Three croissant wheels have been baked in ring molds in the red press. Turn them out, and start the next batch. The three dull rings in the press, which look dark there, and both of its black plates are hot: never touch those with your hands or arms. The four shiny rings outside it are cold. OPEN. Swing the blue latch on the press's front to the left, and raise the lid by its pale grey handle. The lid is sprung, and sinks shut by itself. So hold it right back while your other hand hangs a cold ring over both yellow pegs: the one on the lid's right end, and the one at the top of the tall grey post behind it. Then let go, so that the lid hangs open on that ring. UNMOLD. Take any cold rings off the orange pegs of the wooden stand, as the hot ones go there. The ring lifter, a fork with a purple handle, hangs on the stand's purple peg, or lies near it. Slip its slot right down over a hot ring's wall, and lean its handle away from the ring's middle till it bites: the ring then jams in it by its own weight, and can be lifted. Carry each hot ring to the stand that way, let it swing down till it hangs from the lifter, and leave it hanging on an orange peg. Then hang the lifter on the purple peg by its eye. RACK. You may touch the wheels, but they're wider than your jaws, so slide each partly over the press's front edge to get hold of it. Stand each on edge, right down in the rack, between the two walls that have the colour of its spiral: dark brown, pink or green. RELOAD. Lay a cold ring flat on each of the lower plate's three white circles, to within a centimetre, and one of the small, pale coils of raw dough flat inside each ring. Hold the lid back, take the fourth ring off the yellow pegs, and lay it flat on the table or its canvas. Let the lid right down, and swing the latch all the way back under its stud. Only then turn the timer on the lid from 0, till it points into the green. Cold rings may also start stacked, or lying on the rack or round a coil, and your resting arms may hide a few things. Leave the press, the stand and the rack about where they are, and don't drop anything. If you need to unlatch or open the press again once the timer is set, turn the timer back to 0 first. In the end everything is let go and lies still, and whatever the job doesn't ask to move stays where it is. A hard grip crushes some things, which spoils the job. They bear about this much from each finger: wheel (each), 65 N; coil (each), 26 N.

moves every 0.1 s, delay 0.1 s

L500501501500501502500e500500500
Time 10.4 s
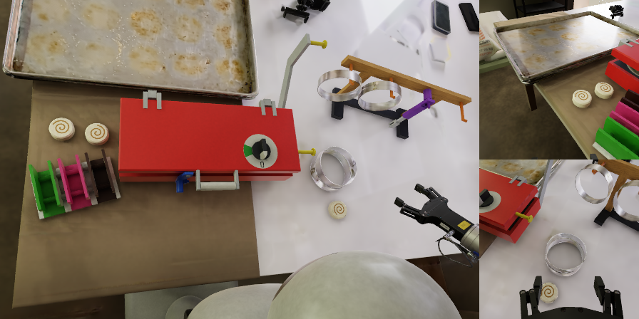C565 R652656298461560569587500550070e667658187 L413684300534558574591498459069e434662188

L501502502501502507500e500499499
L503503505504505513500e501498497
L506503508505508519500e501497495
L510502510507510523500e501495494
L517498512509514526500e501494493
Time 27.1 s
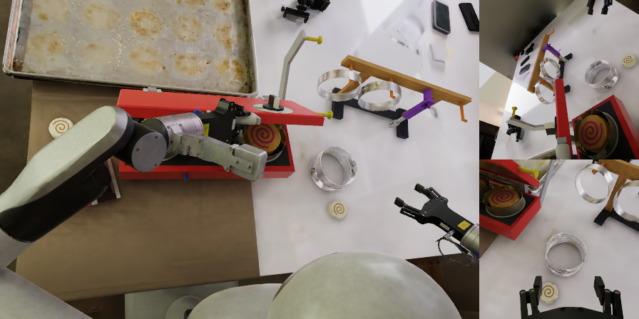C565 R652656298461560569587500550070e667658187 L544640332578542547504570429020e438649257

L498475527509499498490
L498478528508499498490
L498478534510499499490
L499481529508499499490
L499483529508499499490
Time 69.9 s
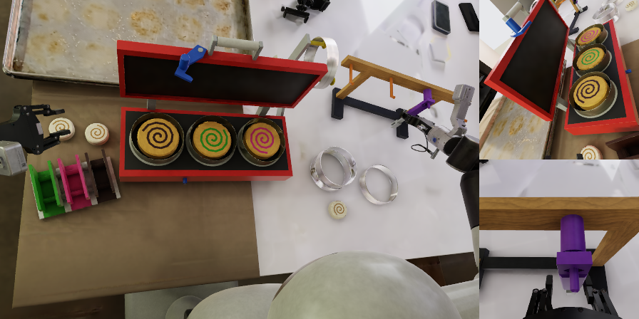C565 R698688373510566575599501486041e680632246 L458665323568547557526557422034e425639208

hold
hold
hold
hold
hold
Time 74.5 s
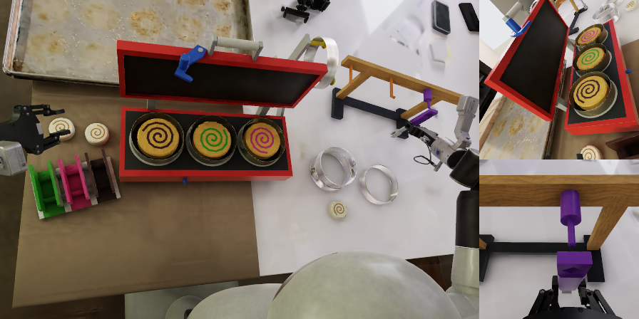C565 R696686363510565575599501486026e681654235 L458665323568547557526557422034e425639208

R499500497
R500500497e501498497
R500500497e501497497
R500501497
R499501497
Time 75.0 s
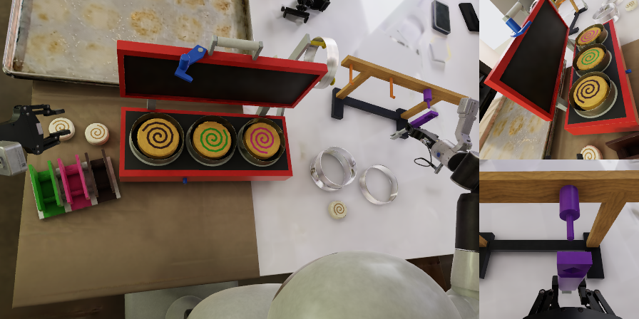C565 R696686361510565575599501486026e681655234 L458665323568547557526557422034e425639208

R499501497
hold
hold
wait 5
R489497502499497501490e500498502
R461488506498491502490e500497507
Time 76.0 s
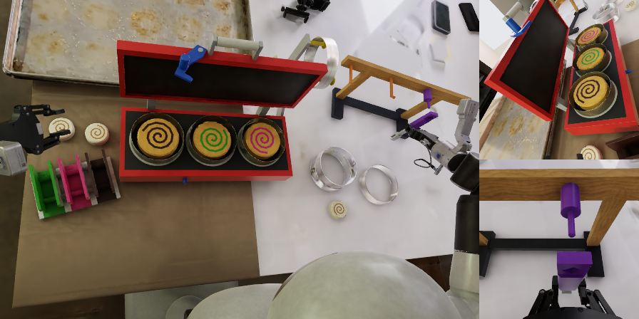C565 R692686361507567574599502489026e681655235 L458665323568547557526557422034e425639208

R432475508498484503490e500495512
R420465504499481503490e500493513
R429466498499483501490e500493511
R454476496499489500490e500494508
R482487499500495500490e500497504
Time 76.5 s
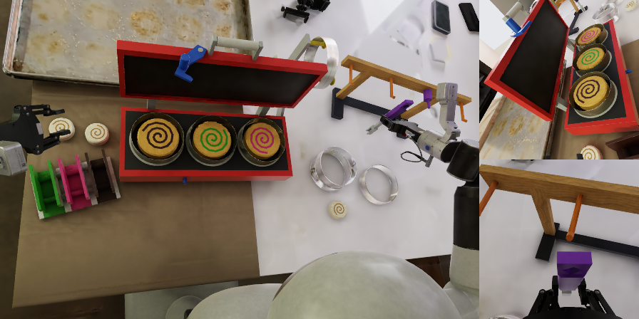C565 R662675359486570570599505514026e681653238 L458665323568547557526557422034e425639208

R497495500
R500498500
hold
hold
R493499501501499501490e500501501
R476497500501495504490e499504503
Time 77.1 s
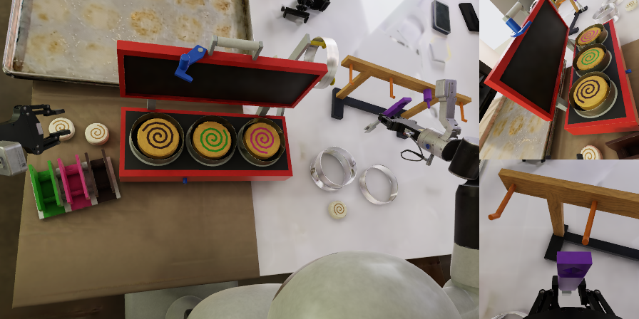C565 R660674359485570570599505515026e681653240 L458665323568547557526557422034e425639208

R453494499501490508490e498506506
R432488497502486511490e497508509
R418482493503483513490e496509512
R409477487503480514490e495509515
R406473480503478513490e495507518
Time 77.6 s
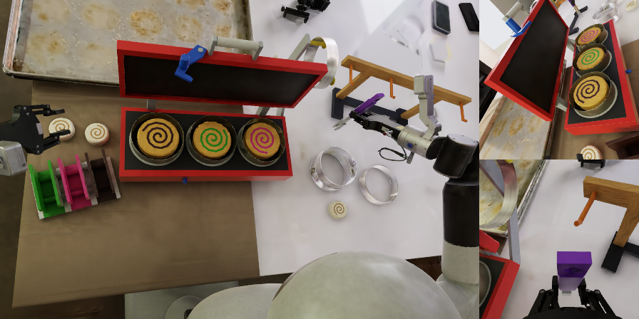C565 R625669354454563562588524541026e679656244 L458665323568547557526557422034e425639208

R408470473503477512490e494504519
R417470468503479510490e495502519
R431474468502482507490e495500517
R449481473501486505490e496499514
R470487483501491503490e497499508
